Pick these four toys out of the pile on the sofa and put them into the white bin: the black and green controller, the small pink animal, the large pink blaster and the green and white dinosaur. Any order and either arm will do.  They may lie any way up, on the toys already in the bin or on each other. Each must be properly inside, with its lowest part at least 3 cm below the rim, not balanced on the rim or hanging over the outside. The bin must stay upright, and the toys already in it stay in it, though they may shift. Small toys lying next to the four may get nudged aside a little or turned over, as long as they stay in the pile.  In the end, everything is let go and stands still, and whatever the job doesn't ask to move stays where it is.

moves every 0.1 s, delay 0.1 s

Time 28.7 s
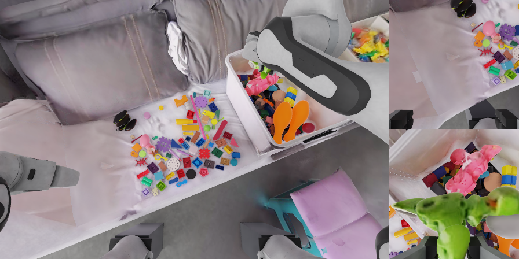C570 R564629351498600502594502467025e584558234 L398636258499600500600501499079e440562147

R533503499500500499490
R532504500
R531505500
R531509500500499499490
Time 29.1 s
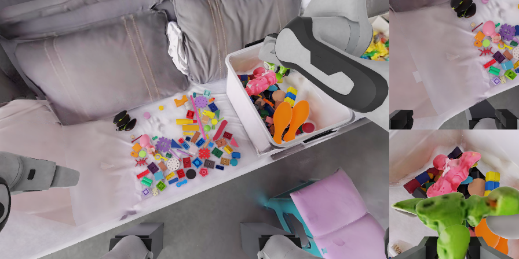C570 R576631351500600501594501466025e586558233 L398636258499600500600501499079e440562147

R530512500
R526518501
R524522501500499500490
R518527500
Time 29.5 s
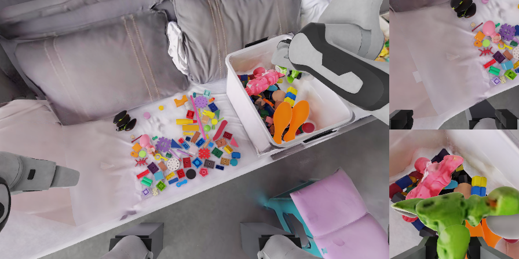C570 R589637351501600501595499467025e588559235 L398636258499600500600501499079e440562147

R514529500
R508531500
R506532501
R503519501
